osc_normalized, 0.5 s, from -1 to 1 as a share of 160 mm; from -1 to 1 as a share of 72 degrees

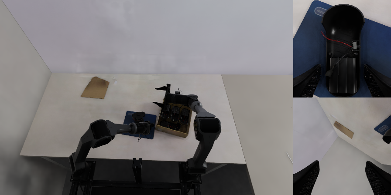R 406 -103 190, 38 85 -36, -82 13 -55, 78. L 265 -7 29, 42 12 -90, 25 -97 -2, 72. Camera -166 -36 1053, 54 -1 -84, 2 -100 2

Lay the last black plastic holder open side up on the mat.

[0.000, 0.000, 0.000, 0.000, 0.000, 0.000, -0.58, -0.251, 0.296, 0.426, -0.092, -0.037, -0.036, -0.45]
